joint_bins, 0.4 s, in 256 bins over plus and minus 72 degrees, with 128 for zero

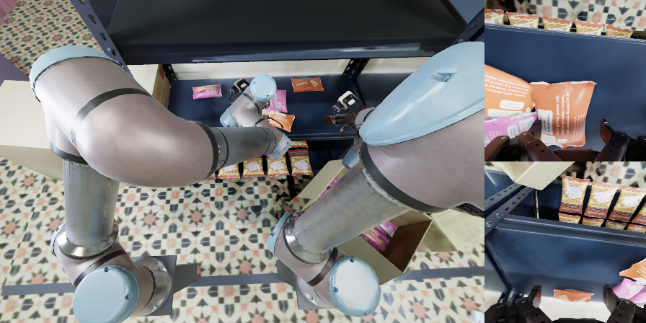R joints 48 -76 136 -183 -61 -41, 554 -413 103, 68 5 -73, -13 99 -5, 87. L joints 43 -53 98 -151 -66 -49, 653 -73 31, 47 9 -88, -11 99 4, 86. Camera 65 -19 747, 43 -2 -90, -3 -100 1

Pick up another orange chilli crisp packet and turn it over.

128 128 128 128 128 128 255 130 126 133 125 127 130 250
